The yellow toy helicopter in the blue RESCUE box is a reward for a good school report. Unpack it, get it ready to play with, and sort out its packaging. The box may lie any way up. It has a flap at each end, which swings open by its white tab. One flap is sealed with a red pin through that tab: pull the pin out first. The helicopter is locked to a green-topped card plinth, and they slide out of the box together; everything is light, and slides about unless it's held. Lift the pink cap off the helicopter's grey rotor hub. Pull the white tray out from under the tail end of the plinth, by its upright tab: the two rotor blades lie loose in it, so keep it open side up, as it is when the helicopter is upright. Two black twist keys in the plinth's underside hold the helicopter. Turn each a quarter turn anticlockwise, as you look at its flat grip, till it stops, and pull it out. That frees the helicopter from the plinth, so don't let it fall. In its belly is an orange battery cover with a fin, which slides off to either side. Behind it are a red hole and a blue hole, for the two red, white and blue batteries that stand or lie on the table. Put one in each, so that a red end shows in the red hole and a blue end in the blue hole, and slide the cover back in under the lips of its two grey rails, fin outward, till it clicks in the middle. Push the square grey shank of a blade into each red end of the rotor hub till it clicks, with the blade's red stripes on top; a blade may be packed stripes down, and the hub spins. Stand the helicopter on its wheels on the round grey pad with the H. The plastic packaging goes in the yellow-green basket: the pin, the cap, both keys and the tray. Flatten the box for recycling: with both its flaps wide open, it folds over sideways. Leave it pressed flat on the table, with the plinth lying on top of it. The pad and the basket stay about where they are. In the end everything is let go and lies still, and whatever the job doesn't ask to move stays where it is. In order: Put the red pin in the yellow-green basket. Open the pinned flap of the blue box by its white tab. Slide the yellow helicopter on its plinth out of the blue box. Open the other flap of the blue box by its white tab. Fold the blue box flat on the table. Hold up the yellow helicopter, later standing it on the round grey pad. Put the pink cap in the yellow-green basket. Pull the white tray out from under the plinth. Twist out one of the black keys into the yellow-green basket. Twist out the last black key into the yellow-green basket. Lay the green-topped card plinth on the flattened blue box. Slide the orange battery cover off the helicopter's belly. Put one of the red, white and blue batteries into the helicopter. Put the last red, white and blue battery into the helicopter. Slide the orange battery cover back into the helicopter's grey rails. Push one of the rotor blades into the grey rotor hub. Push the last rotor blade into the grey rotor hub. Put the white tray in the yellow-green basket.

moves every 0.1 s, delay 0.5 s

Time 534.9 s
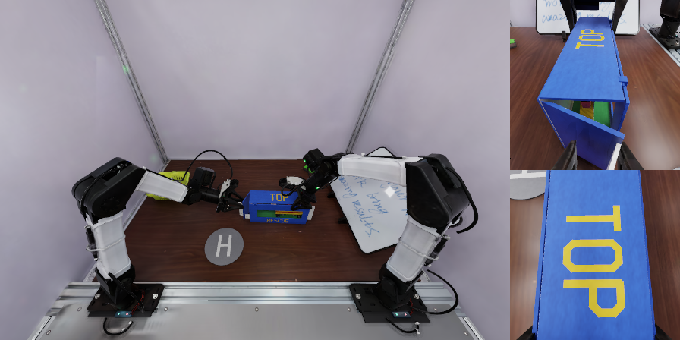C539 R534634371446584501505502600075 L484636374594534497499494400034

L504501500501476500500
L502502502501470501500
L498502507500467501500
L493505512499466501500
L483507518498477501500
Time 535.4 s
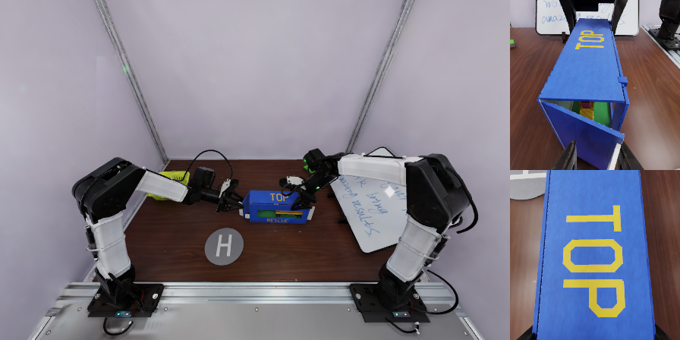C539 R534634371445584501505502600075 L484636374594533498500493400035

R501500502 L475508522499488502500
R501500502 L469509528500500503500
L466509532500506503500
L472510532500513504500
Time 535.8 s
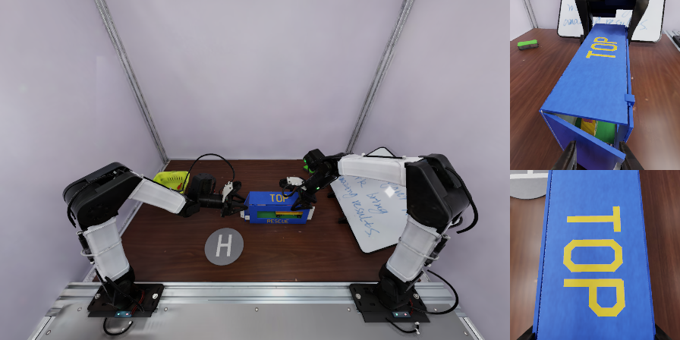C539 R533634371444583500502501600075 L487635372593532517520495402035

L482517522498519506500
R503500502498503499500 L491532505493525508500
R504500504498505499500 L493540497490527509500
R505501505497506498500 L497547490485526509500
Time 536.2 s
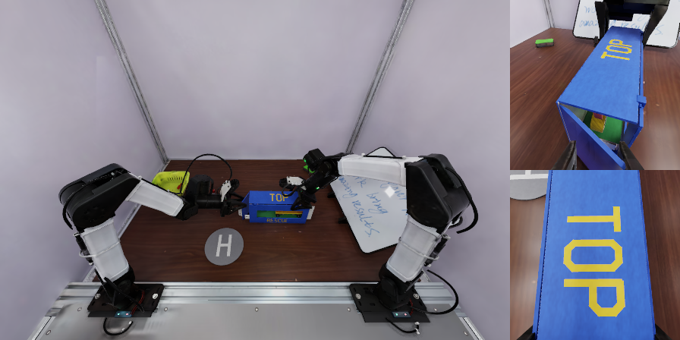C539 R533634371444583501502500600075 L483633376592530525528495404035

R505501506497507498500 L499549487483524509500
R505500506497507498500 L502546483482518508500
R505501505498506498500 L503543482481514507500
R504500506498506499500 L501542475481511506500
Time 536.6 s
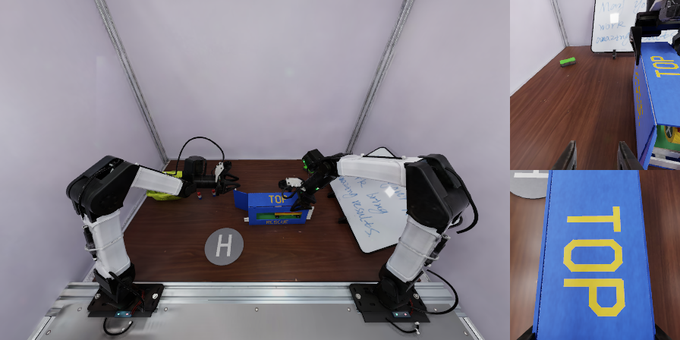C539 R532634370444583499497499600075 L478624395594525523521508403035

R504500506500505499500 L499540472481509505500
R503500507501503499500 L485538468481508505500
R502499506 L473535466482507504500
R502500506 L469534458482507504500
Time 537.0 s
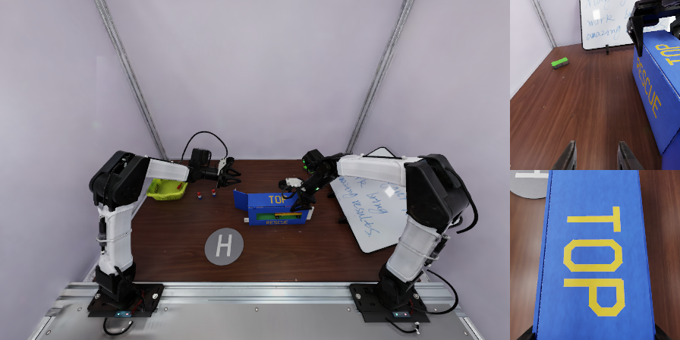C539 R532634370444583499498500600075 L480626403595528510507512401035

R502500506 L469532448482507504500
R502500505 L482525436483508503500
R502499505 L494516432485508502500
R502500505 L500514441486508501500
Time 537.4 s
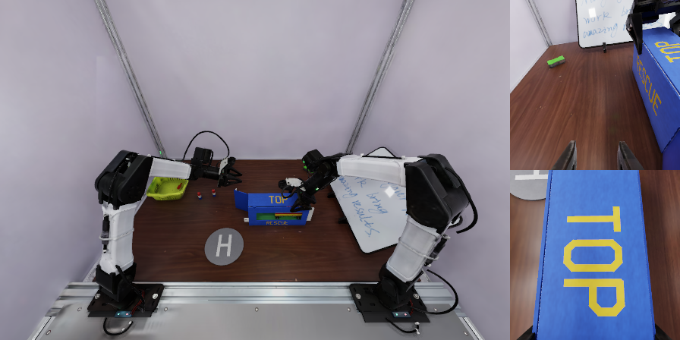C539 R532634369445583498500502600075 L480627404595530507504511401035

R502500504 L506514446487508501500
R502500504 L509517452486507501500
R502500503 L508520452484506502500
R502500503 L505520457484505502500
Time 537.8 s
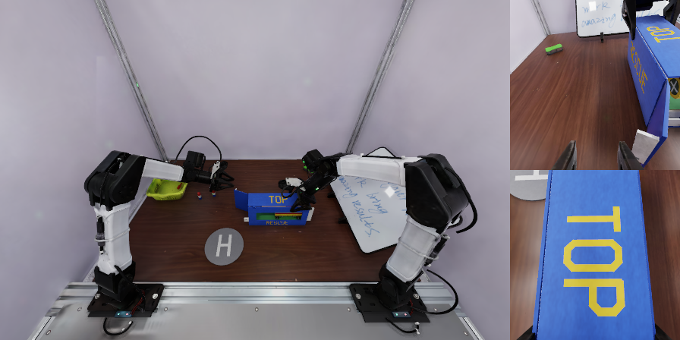C539 R532634369445583498500503600075 L471631401594533508506507400035

R502500503 L503519461485505503500
R502500503 L501521463485504503500
R501500503 L502523462485504504500
R501500502 L502524461485504504500
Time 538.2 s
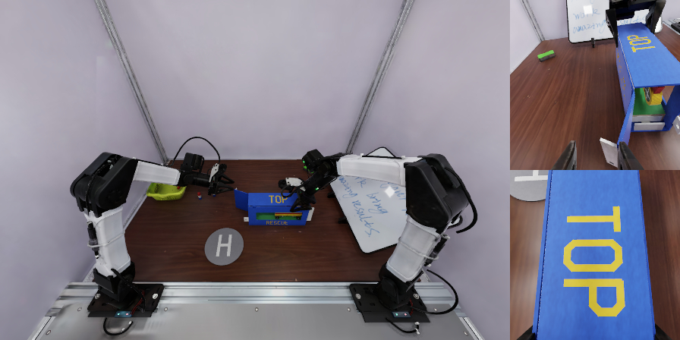C539 R532634369445583498501503600075 L472628392595531506503508400035

R501500502 L503524462485504505500
R501500502 L502523463485504505500
L500524466485504505500
L498526468485504505500
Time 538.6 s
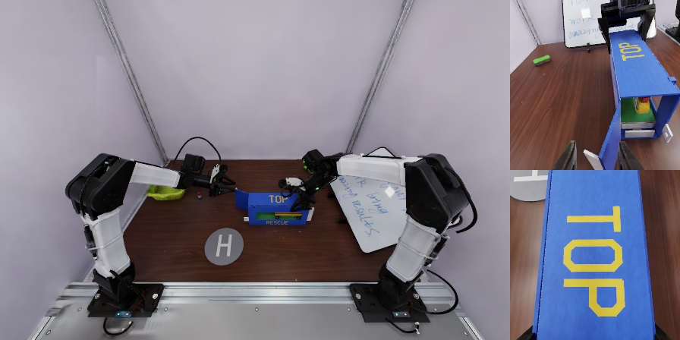C539 R533634369445583498502503600075 L474626389595530505502508400035

L497528470485503505500
L496529470485503505500
L496529470485504505500
L497527470486504505500
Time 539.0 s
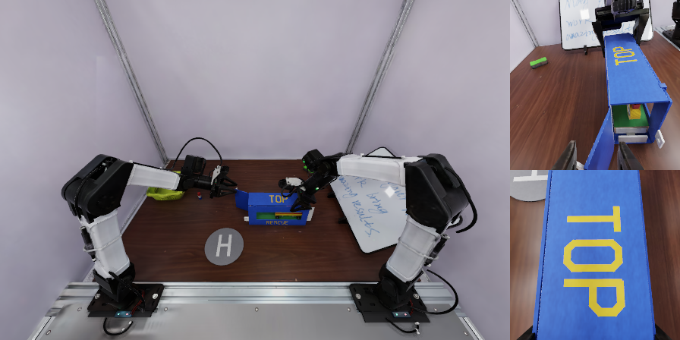C539 R533634370445583498502503600075 L476625386596529504502508400035

L497524473486504505500
L497519478488503504500
L497516484490503504500
L497510490492502502500
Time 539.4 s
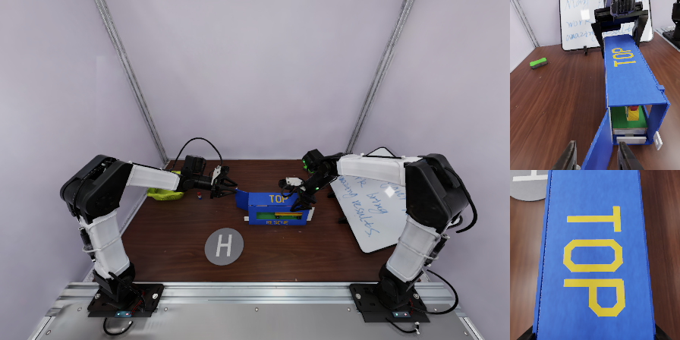C539 R533634370445583498502503600075 L476626385596529504502507400035

L499504494495502501500
L500502497
hold
hold
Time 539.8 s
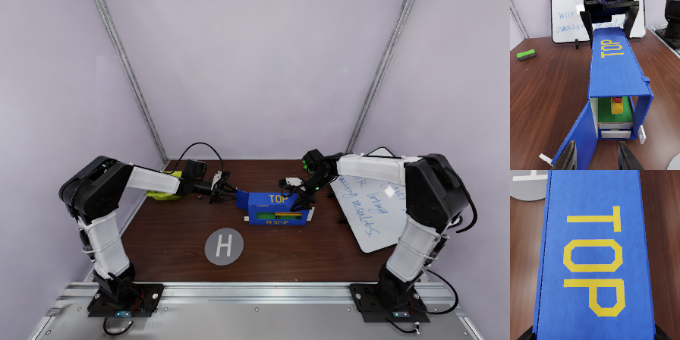C539 R533634370445583498502503600075 L476630380595532501500500400035

L501499502
L501499503
L500499503
L500499503
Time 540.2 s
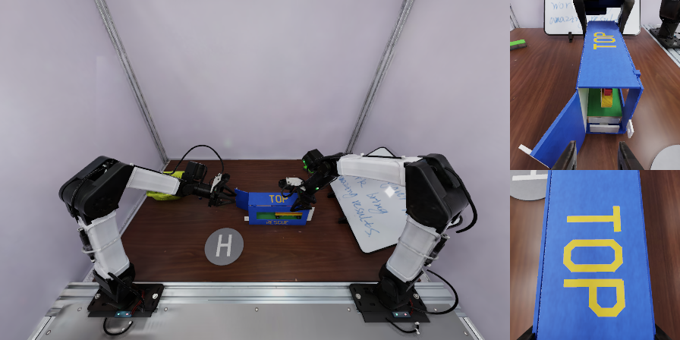C539 R533634370445583499502503600075 L475633378594534497499494400035

L501499503
L500499503
L500499503
L500500502
L500501502
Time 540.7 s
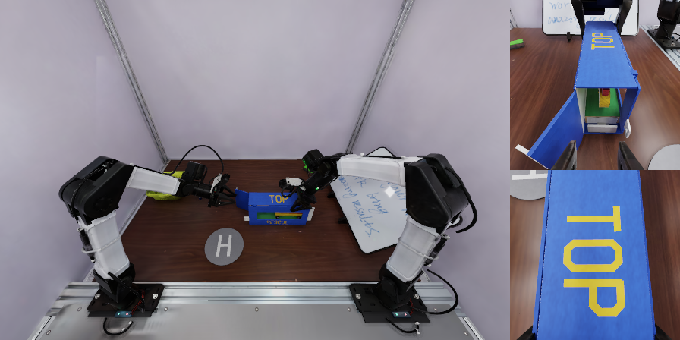C539 R533634370445584499502503600075 L475633377594534496499493400035

L500502501
L500502501
hold
hold
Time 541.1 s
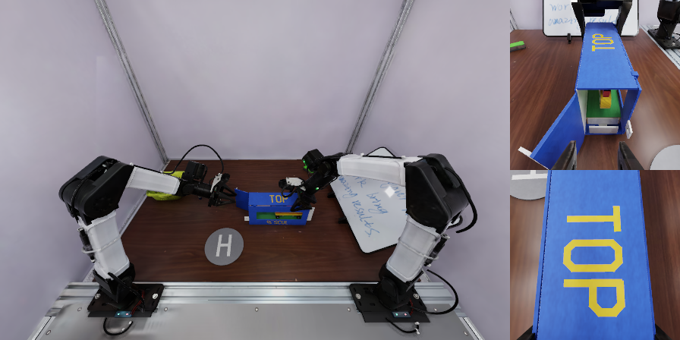C539 R533634370445584499502503600075 L476632378594534497498495400035

hold
hold
L507503498501499500500
L515507494501498500500
L522511491
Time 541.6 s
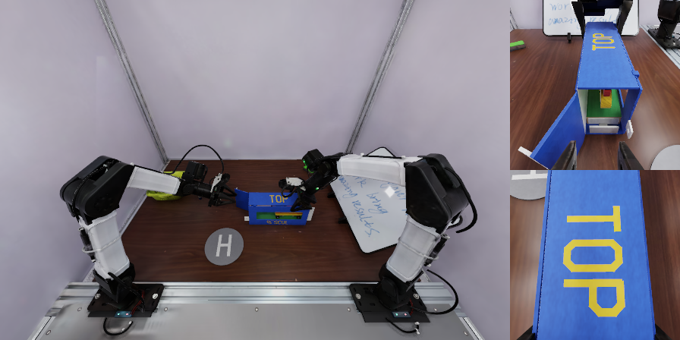C539 R533634370445584499502503600075 L476632378594534496498494400035

L525516487499496501500
L527519491498495502500
L526518496498494502500
L520513502499494502500
L518511504499494502500
L516507506500494501500
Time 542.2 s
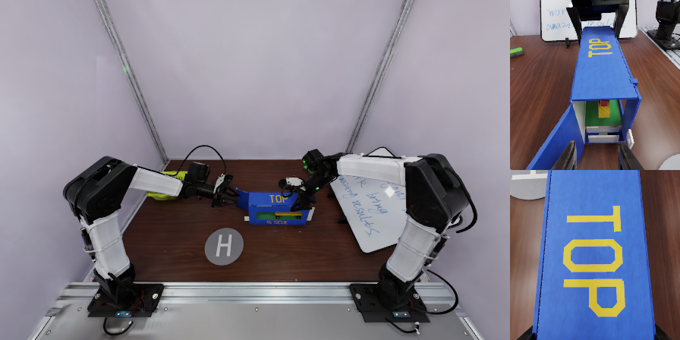C539 R533634370445584499502503600075 L480632376595532496496498400035

L517505506500495501500
L515503505500495500500
L513501506501495500500
L511500506501495500500
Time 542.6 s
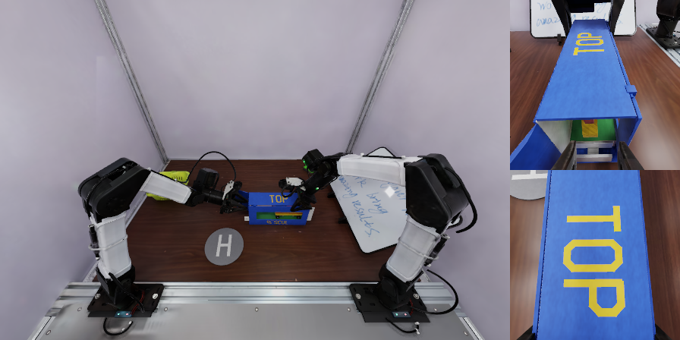C539 R533634370445584499502503600075 L487637373594533495496496400035

L512500506501496500500
L512501505500496500500
L512501505500496500500
L512501505500496501500
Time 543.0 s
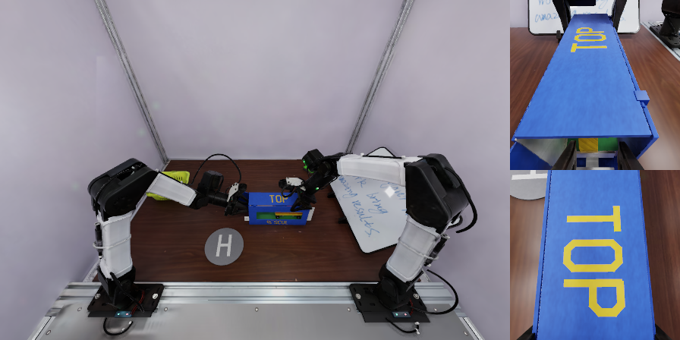C539 R533634370445584499502503600075 L492640372594534496498495400035

L509500505500496501500
L507499505501496501500
L504499504500496501500
L503500504500497501500
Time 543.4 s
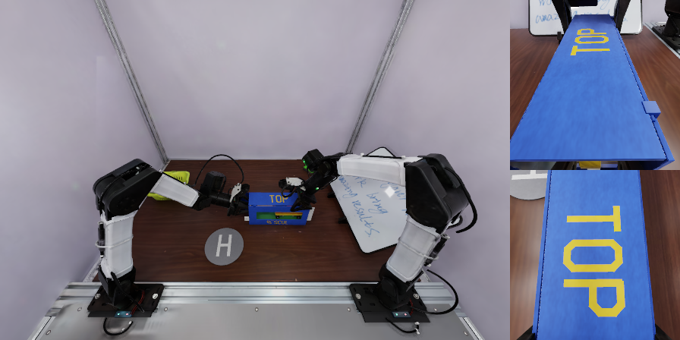C539 R533634370445584499502503600075 L494641373594533497498496400035

L503499503500497500466
L503500503500497500466
L502500503500497500480
L502500501500498500487
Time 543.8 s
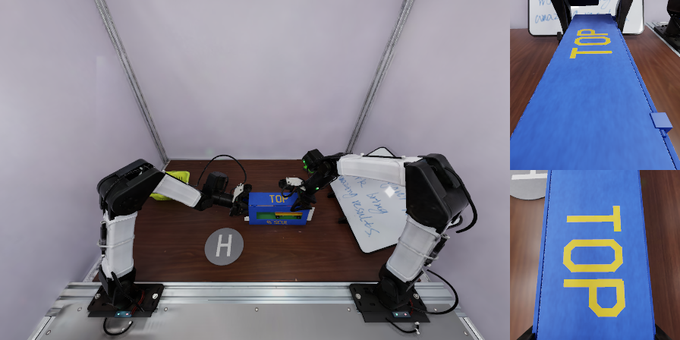C539 R533634370445584499502503600075 L496641373594533497499496400035

L501500501501499500487
L500500501501499500487
hold
hold
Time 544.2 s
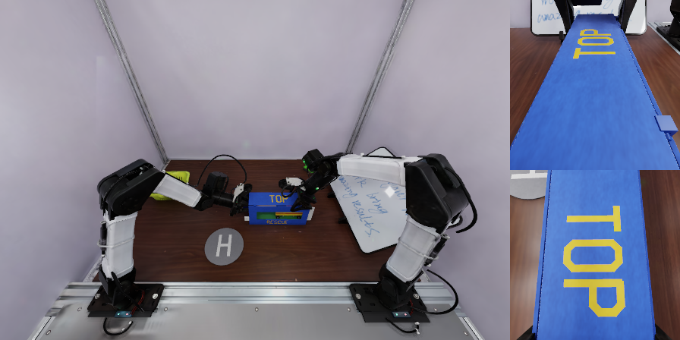C539 R533634370445584499502502600075 L496641373594534499500496400014

hold
hold
hold
hold
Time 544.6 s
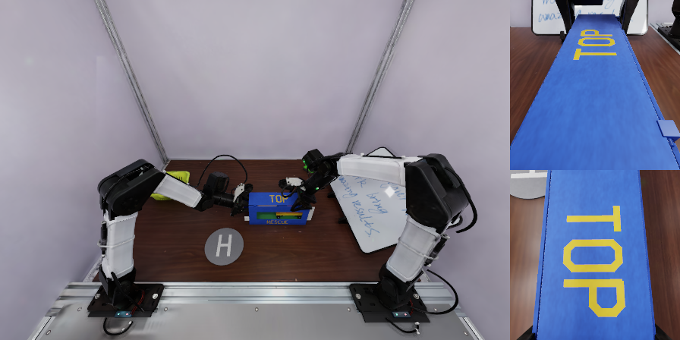C539 R533634370445584499502502600075 L497641373594534499501495400014

R501499499 L492500501
R503499499 L485500501
R505498499 L474500501
R507498499 L466500500
R510498499 L454501500
R513498499 L449500499
R515498498 L446500498
R515499496 L446500497500502502490
R515499493 L447500494499503502490
R515499491 L447500493498503502490
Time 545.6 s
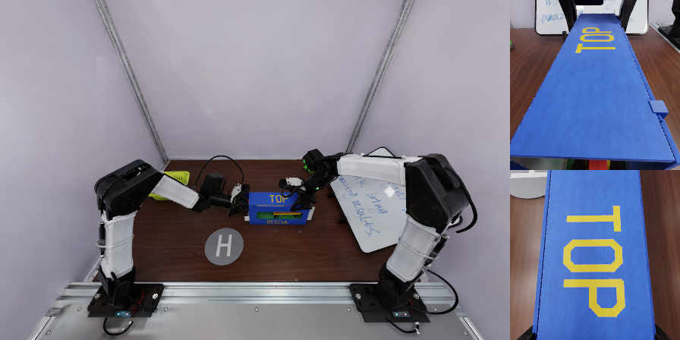C539 R533634370445584499502502600075 L493641374595533501502496400014

R516499489497498500500 L447500491498503502490
R516499487497498500500 L447500489497504501490
R516500485496498500500 L448500487496504501490
R515500483496498500500 L449500485496504500490
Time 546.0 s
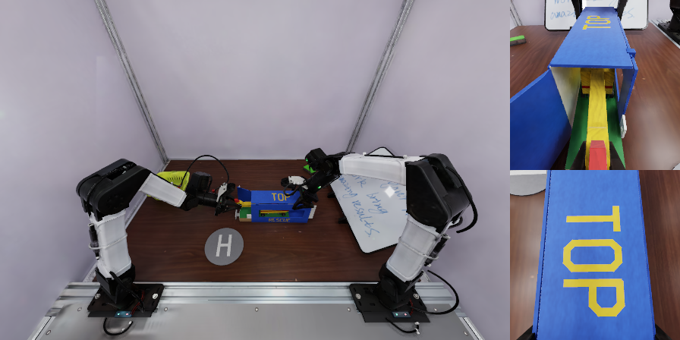C539 R535634372445584501503500600075 L480641375594533503504497400014

R514500483495497500500 L451500484495504500490
R514500482495497500500 L453499483496504500490
R512500482495497500500 L455497480496502500490
R510500482495496501500 L457497475495500499490
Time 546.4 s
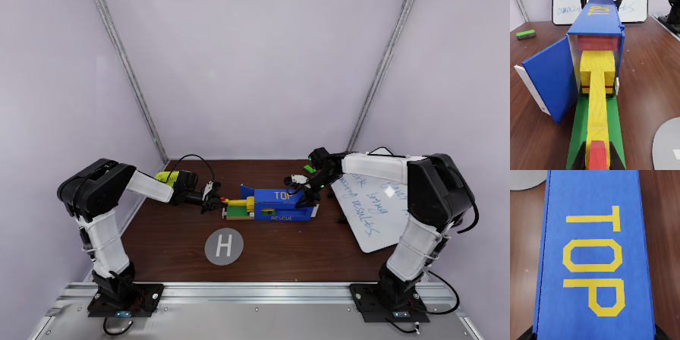C539 R539634374445584503504499600075 L464641378594534504505499400014

R507500482495495501500 L460497471494497499490
R503500481495494501500 L462496468495496498490
R500500482495492501500 L464497465495495497490
R499500483494490501500 L466496465494494497490
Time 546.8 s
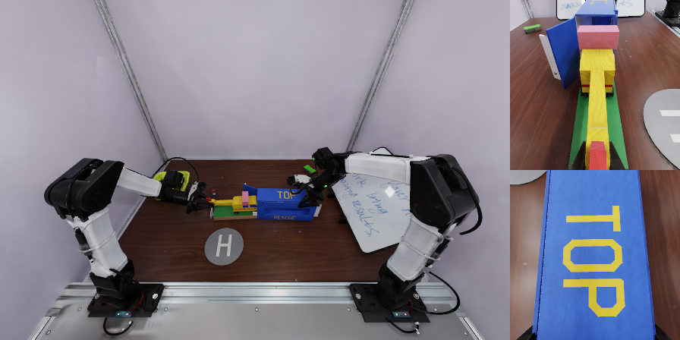C539 R542634375446584504505498600075 L449641378594535505505500400014

R498500485495488501500 L473497467494495497490
R497500487494487502500 L479498470494496497490
R496501485493488502500 L489499475494499497490
R496501483493491503500 L495500479494500497490
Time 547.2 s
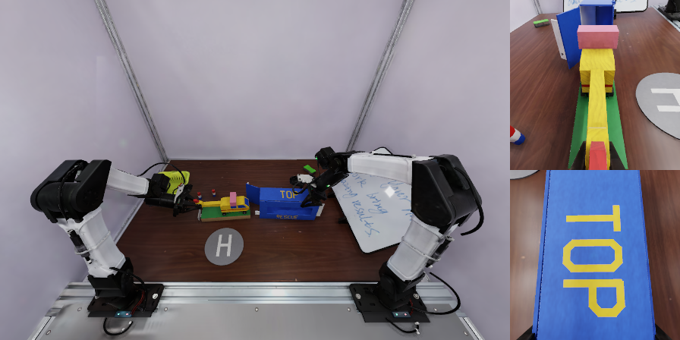C539 R544634375446584505505498600075 L438641376593536509509501400014

R496500481492493503500 L499500481493501497490
R495500480492494503500 L499500483493500497490
R495500480492494503518 L499500483492500497523
R495500480492494503518 L499500483491499497523
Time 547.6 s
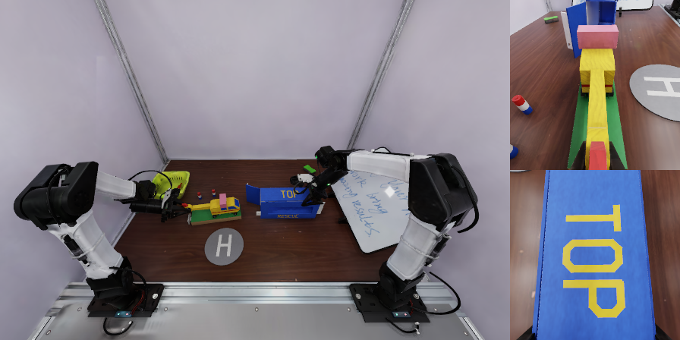C539 R545633377447585504499495600075 L427641371592535516517502401014

R495500482492495503514 L499500483491499497521
R493497487495497504500 L501497486491499496500
R491494492497498505500 L502495490493500496500
R491493496498499505500 L503494493495500497500
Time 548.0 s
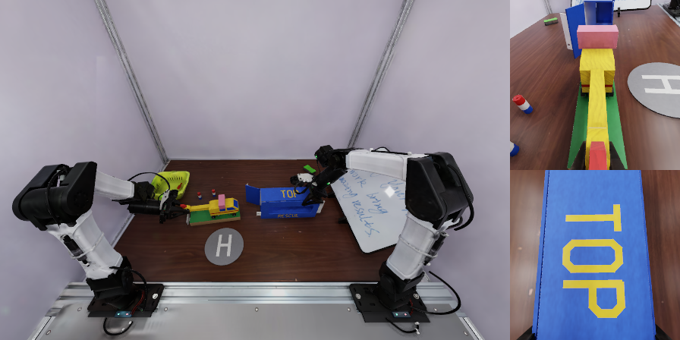C539 R545633377447585503497495600077 L427641370592535516516504401015

R493494498499500505500 L503494495496500497500
R494495500500500504500 L502494497498500497500
R496496501 L502495499
R507484502 L501479501
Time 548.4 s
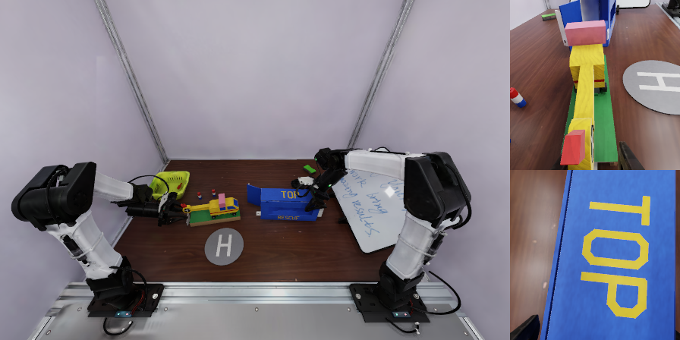C539 R547635373450586496493501600092 L426643367592536516517501401035

R517472503 L501464502
R523468503501502498500 L509453504500501501500
R527469501501503495500 L516449507500503503500
R523479496500502494500 L518462505497503503500
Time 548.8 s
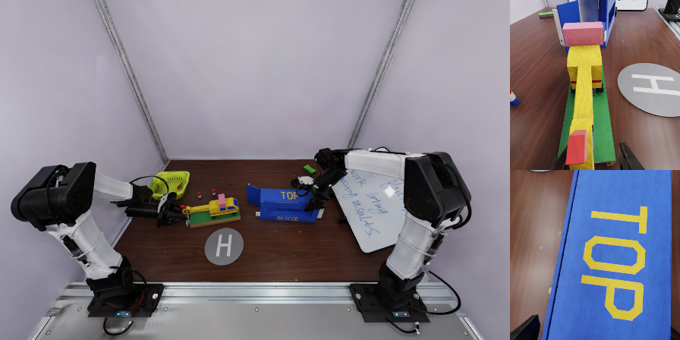C539 R545634372446584494493503600092 L426643365592536514516496401035

R519486492500503492500 L526473504493504506491
R519493493501504489500 L530482505490503509491
R521496494501506487500 L536481507491504513493
R519497497501506488500 L527485509494502512500
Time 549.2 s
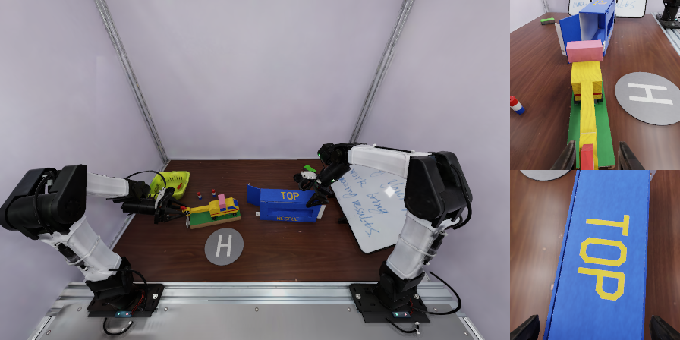C539 R547628374445583494494503600092 L427634365592535514516497401035

R518498498501508487500 L527486512496499514491
R518498498501509486500 L529490512495496515491
R519497498501509485500 L538488512496497517494
R517496498502508487500 L530488515499496514500
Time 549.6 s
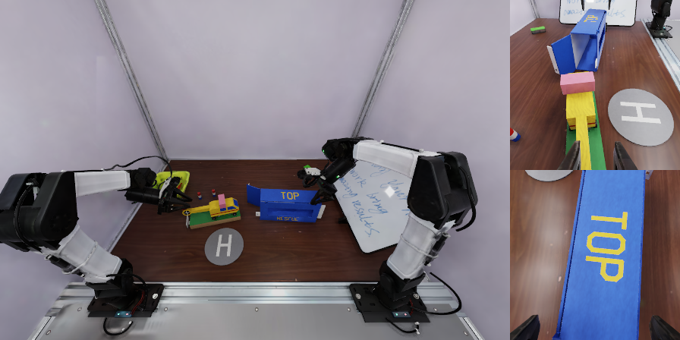C539 R550624372447585493495505600092 L436624365592538506509494401028

R517496499502508487495 L530489520501492514492
R518496499502509487495 L531493521502490515492
R519496498501509486490 L541492520502490517495
R517496499502508487490 L535492521504490513500
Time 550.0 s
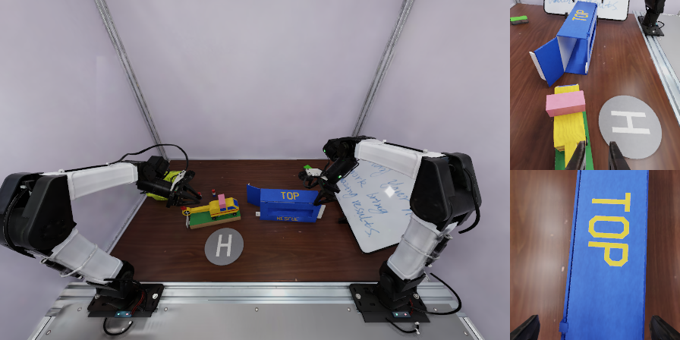C539 R553625371454589494499507600092 L446619364588548497504487401020

R518495499502508487490 L535496525504487512495
R518496498502509486490 L536501525504485512495
R520495498502509485490 L546500525505485513500
R518495499503508487490 L540496526507487509500
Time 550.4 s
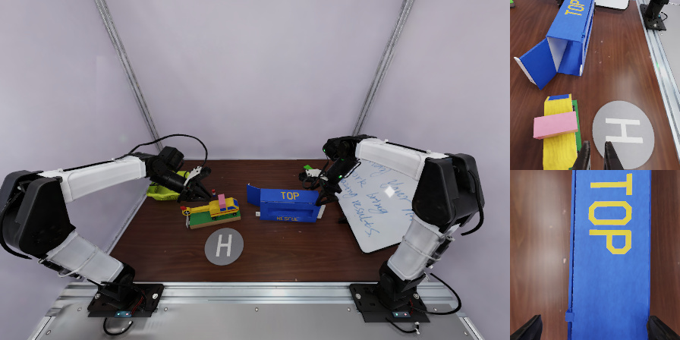C539 R556625370461592494505508600087 L456616363581559495506483402013

R519495499503508487490 L540495528508485508496
R519495499503509486490 L540497529508483507500
R520495498502509485490 L550496527509483507500
R518495499502508487490 L544496524508486504500
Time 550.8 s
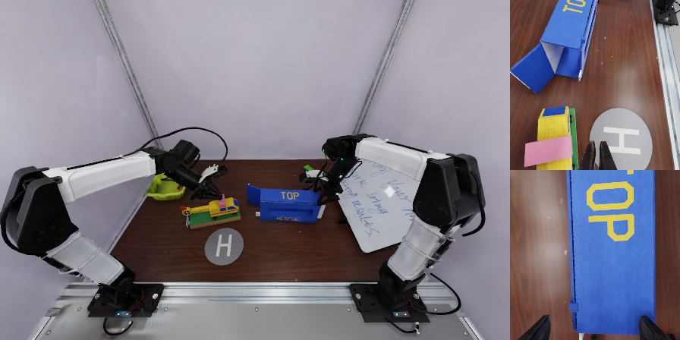C539 R558625369469595494510509599072 L467615362572569497512483402005

R519495499502509486490 L544496526509485502500
R520495499502509486490 L544495528509484501500
R521495498502509485490 L553494528510484500500
R519496499503508486490 L548493524510487499500
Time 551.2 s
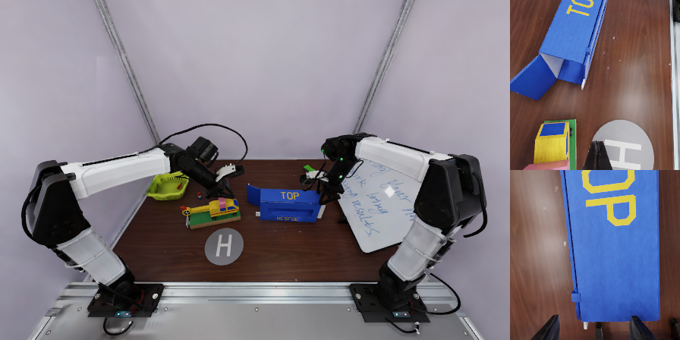C539 R560625368476597495515509598057 L477615363565576502520486403000

R517496500501520489490 L547494524510487498500
R514496501500532491491 L547493526510486497500
R513496502499543493495 L555491526510486496500
R512496503499538493500 L548493522509489496500
